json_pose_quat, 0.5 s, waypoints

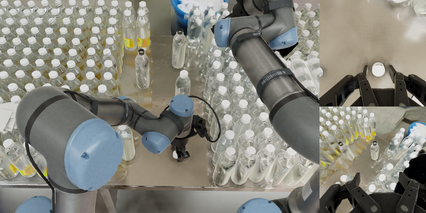R 631 -245 367, 45 38 -81, 64 -77 0, 87. L 308 -96 17, -1 0 -100, -91 -41 1, 50. Camera -252 -39 1077, 59 1 -80, 2 -100 0
{"right": {"position": [0.631, -0.245, 0.367], "rotation": [0.106, -0.895, -0.322, -0.290], "gripper": 0.087}, "left": {"position": [0.308, -0.096, 0.017], "rotation": [0.002, 0.841, -0.542, -0.003], "gripper": 0.050}}

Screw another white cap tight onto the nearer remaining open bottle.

{"right": {"rotation": [0.106, -0.895, -0.321, -0.290]}, "left": {"position": [0.308, -0.096, 0.016], "rotation": [0.002, 0.838, -0.546, -0.004], "gripper": 0.000}}
